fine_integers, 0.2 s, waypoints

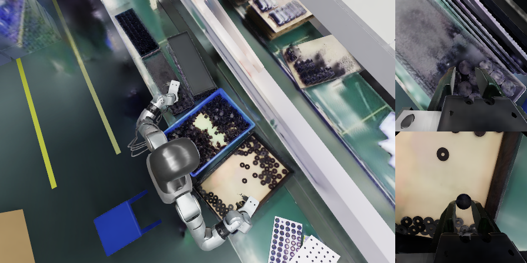R 219 -290 49, 35 16 -92, 41 -91 0, 26. L 199 429 34, 43 44 -79, 72 -69 1, 37. Camera 79 -69 984, 12 24 -96, 88 -47 0
21903,-29032,4855,-29357,-6248,-5823,2637,19901,42933,3393,-25326,-10912,-8721,3664

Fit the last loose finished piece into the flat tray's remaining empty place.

22461,-21828,5268,-27533,-10411,-5538,1236,20136,42996,4597,-25349,-10755,-8847,3590
